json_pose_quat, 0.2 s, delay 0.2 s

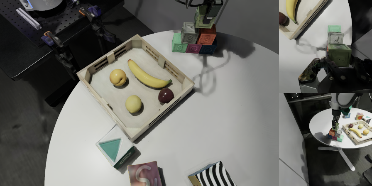R 596 254 163, 2 1 -100, -62 79 0, 54. Camera 764 -264 571, -30 34 -89, 75 66 0
{"arm": {"position": [0.596, 0.254, 0.163], "rotation": [0.010, -0.328, 0.945, 0.002], "gripper": 0.054}}

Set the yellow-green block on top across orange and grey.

{"arm": {"position": [0.596, 0.254, 0.165], "rotation": [0.000, -0.315, 0.949, -0.002], "gripper": 0.014}}
